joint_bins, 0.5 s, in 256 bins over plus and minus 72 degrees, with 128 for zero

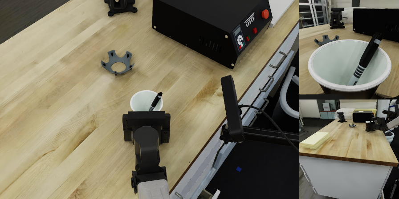R joints -22 129 85 35 8 1, 581 -259 14, 85 -49 -17, -50 -87 1, 74. Camera 134 4 786, 53 -32 -79, -51 -86 1

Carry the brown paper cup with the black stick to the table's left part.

128 128 128 128 128 128 255
